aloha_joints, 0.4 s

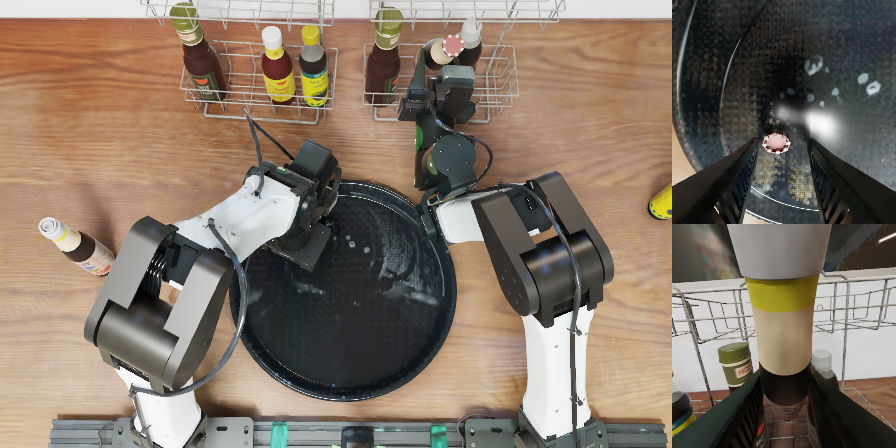R joints 22 128 58 84 23 -3, 533 -113 204, 97 -5 23, -4 -100 -4, 43. L joints -28 111 66 -45 1 0, 294 99 21, 0 0 -100, -45 -89 0, 52. Camera 28 30 896, 34 1 -94, 0 -100 0
[-0.493, 1.938, 1.145, -0.781, 0.011, -0.005, 0.56, 0.378, 2.237, 1.019, 1.469, 0.407, -0.054, 0.47]

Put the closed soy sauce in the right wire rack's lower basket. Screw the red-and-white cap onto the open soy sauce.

[-0.480, 1.944, 1.140, -0.765, 0.009, -0.003, 0.55, 0.352, 2.457, 1.145, 1.542, 0.359, -0.070, 0.00]
